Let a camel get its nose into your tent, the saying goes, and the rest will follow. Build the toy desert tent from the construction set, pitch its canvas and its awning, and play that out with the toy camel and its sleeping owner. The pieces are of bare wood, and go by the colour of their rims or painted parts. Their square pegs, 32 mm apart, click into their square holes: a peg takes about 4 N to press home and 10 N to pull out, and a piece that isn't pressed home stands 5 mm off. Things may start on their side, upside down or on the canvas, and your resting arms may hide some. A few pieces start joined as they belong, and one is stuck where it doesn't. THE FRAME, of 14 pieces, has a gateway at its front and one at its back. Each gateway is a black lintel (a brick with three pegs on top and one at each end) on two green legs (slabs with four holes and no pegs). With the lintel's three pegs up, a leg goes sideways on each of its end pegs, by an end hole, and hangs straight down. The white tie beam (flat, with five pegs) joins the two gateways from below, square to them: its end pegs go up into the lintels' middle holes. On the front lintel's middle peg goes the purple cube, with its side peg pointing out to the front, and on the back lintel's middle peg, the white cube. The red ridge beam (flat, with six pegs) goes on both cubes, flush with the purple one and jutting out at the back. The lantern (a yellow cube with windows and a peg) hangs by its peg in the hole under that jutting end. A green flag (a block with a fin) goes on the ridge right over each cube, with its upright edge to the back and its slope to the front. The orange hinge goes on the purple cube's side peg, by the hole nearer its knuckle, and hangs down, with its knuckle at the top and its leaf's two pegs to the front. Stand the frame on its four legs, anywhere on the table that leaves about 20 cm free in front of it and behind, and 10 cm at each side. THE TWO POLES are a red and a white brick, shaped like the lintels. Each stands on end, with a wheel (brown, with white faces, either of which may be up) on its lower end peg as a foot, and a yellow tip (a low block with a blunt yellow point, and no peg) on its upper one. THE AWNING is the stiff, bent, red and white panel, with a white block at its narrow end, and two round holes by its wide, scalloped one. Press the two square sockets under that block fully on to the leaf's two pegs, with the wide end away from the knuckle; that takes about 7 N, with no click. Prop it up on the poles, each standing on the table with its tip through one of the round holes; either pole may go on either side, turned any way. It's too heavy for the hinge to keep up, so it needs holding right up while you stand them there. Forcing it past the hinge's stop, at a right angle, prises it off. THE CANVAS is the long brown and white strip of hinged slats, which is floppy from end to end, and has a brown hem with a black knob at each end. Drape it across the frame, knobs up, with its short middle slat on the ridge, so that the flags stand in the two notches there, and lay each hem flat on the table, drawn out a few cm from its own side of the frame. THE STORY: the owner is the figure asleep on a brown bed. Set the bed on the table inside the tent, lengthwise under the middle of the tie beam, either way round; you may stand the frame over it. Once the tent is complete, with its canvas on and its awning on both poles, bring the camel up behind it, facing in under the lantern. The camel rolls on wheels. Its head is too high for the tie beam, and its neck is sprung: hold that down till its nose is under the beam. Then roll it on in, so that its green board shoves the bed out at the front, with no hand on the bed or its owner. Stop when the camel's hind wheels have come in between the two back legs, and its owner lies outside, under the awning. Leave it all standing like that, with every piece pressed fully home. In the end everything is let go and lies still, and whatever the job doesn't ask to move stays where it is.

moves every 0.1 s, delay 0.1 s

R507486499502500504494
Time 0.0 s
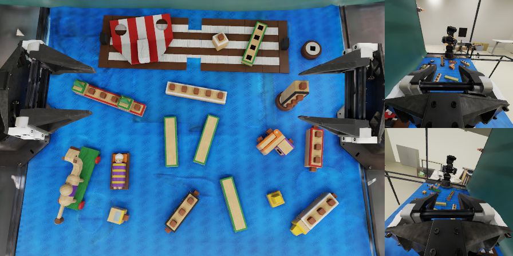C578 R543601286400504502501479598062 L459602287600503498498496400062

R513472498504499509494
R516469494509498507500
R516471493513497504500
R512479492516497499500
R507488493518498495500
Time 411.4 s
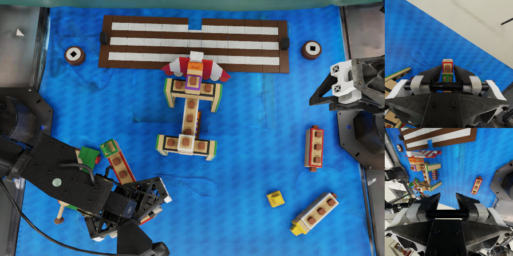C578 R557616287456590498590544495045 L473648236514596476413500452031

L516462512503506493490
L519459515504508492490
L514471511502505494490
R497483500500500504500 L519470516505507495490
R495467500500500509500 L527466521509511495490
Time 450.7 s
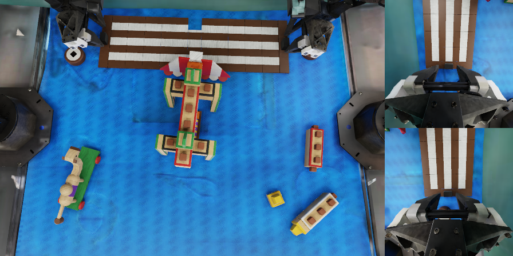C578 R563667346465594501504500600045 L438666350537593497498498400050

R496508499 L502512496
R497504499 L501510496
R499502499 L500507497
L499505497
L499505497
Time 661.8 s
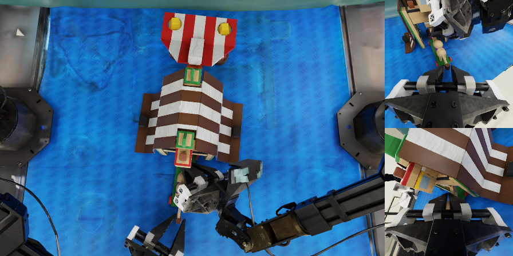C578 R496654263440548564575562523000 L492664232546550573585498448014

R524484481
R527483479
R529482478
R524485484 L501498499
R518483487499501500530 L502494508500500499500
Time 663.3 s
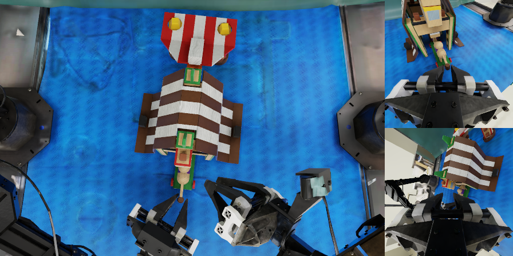C578 R509622254432549554566573517029 L494661244546550573586495449014

R492469531499496503500 L502502516
R493478525 L502502513
R495481527501497502500 L502502513
R495480530502496501500 L502503514
R494476536502495502500 L502503516
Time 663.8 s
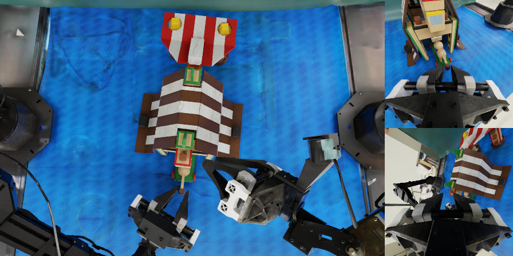C578 R507611263426547548562576521029 L494661248547550573586495448014

R495482529502498501500 L502503513
R497485530503497501500 L503502515
R499485532505495500500 L503502518
R499480539506494501500 L503502520
R498487531505496501500 L502502517
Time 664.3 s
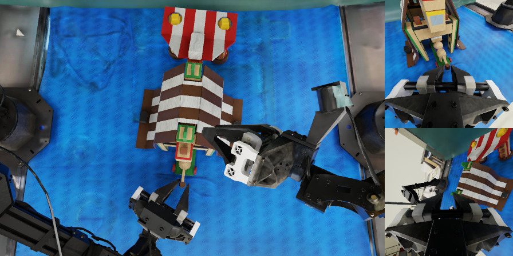C578 R507601276421543544558576529029 L495661253547550572585495448014

R500490530507496500500 L503502516
R502490533509494499500 L502502516
R504486540510493500500 L502502518
R502491532507496500500 L502502515
R504495530509496499500 L503502517
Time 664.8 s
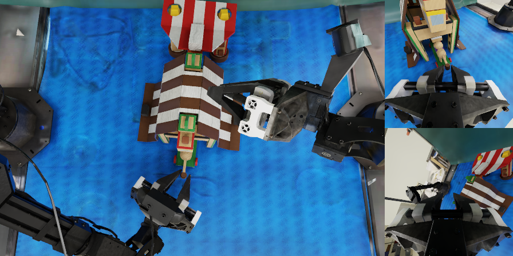C578 R509594290417537542553573542029 L496661258547550572585495448014

R506496532513493498500 L502503519
R507495534513494498500 L502503519
R511497538515494497500 L502503514
R513500537517492496500 L501503509
R508502528512495497500 L500503505
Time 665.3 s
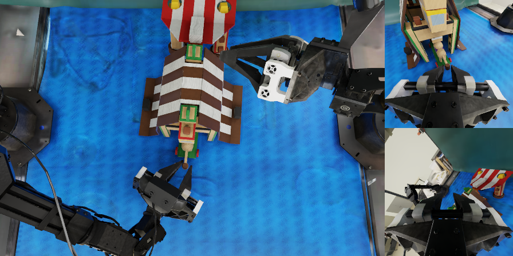C578 R514590302413530538548560563029 L496661262547550573585495448014

R510506526512495496500 L500502504
R513510526516493494500 L500503504
R517513531519493493500 L500503503
R519516531519493492500 L500502503
R518522526518492490500 L500501501
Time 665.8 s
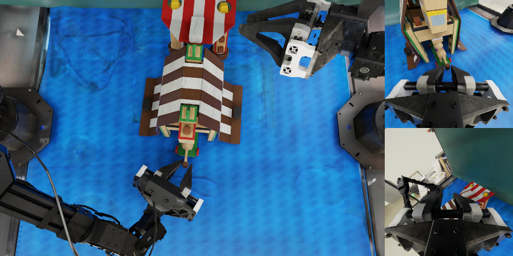C578 R521591313411526536544538582029 L496661263547550573585495448014

R519523524517492491500
R519528521515492490500
R520531519515492490500
R521536517515491488500
R522540515514491487500
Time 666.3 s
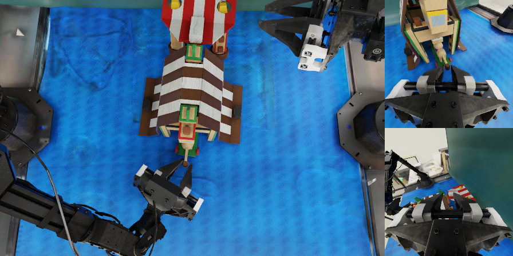C578 R531600320409528532534506594029 L496661263547550573585495448014

R515531511508494490500
R513532509504495491500
R513538507503494490500
R517544509504493489500
R518546507502493489500
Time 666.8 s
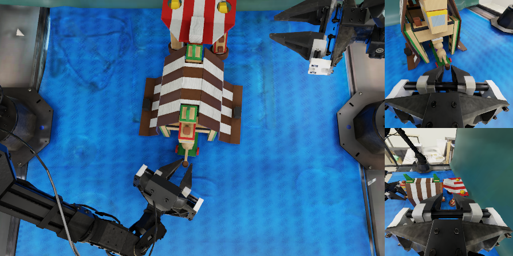C578 R538614323411537526522485596029 L496661263547550573585495448014

R519545505499493490500
R519545502498493491500
R513533502497496494500
R512532500494497494500 L500502500
R513537498492496494500 L499503501
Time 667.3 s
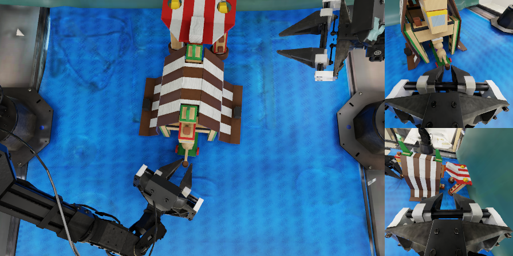C578 R545628322413547517508479597029 L496661263547550573585495448014

R515540499492495493500 L499505500501500501500
R510528501492498496500 L499505501
R507524500491500497500 L499505501
R506524498491500497500 L499504500
R506525499490501496500 L499504500
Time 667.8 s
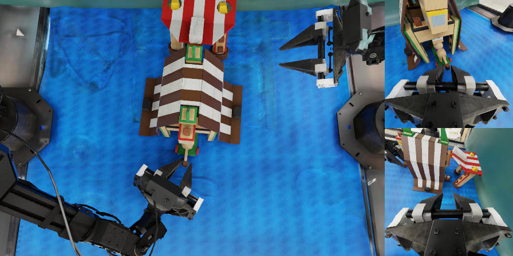C578 R549640321416554508500484599029 L496662264547550573585496448014

R505522500490501497500 L499505500
R504516501492501498500 L499505500
R504514500493502498500 L499504500
R503514500493502498500 L499504499
R503514500492502498500 L499504499
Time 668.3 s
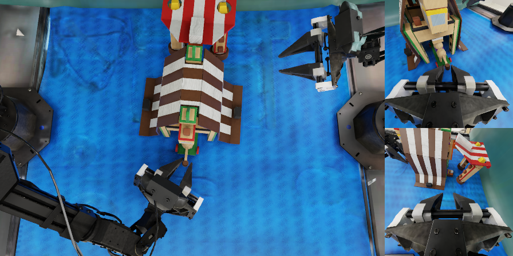C578 R550645320418557504498490599029 L496662264546549574585497448014

R502514500492502498500 L499503499
R503513501493503498500 L499502499
R503513501493503498500 L499502499
R502511501494503499500 L498502499
R502508501495503500500 L499502499
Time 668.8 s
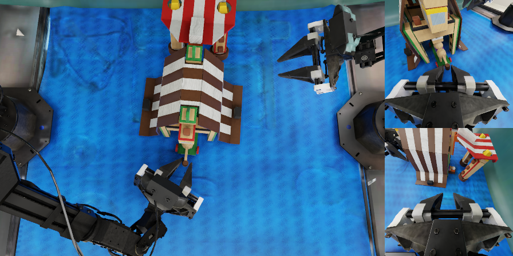C578 R551648319420560501497494600029 L496663264546549574585497448014

R502506502495503500500 L499502499
R502505502495503500500 L499502499
R501505502495503500500 L499502499
R501505502495503500500 L499502499
R501505503495503500500 L499502499
R501505503495503500500 L499502498
R501505502495503500500 L499502498
R501505503496503500500
R501505503496503500500
R501505503495503500500
R501505502495503500500 L499501498
R501504502496503500500
R501504503496503500500
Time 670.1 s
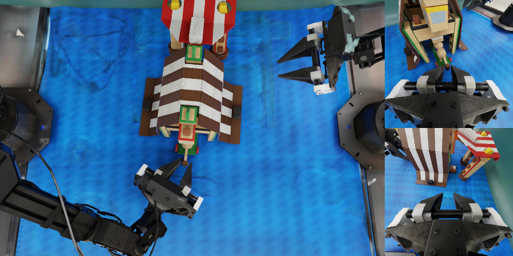C578 R551649319420560501497494600029 L496663264546549574586497448014

R501504502496503500500
R501504502495503500500
R501504502495503500500
R501504502496503500500
R500504503496503500500 L500501502
R500504502496503500500 L500501504
R501504503496503500500 L501501506
R500503502496503501500 L501500506
R500503502495503501500 L502498505
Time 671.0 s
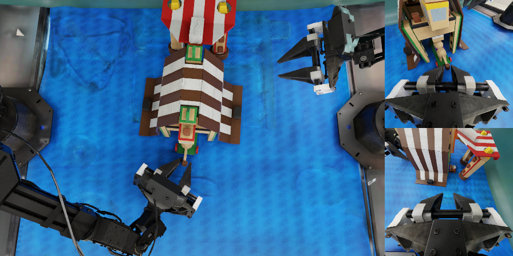C578 R551649319420560501497494600029 L496664264546550573585497448014

R501504502495503500500 L501498504
R501504502496502500500 L502498504
R501504502496502500500 L501498504
R500504502496503500500 L502497503
R500504503496503500500 L501497503
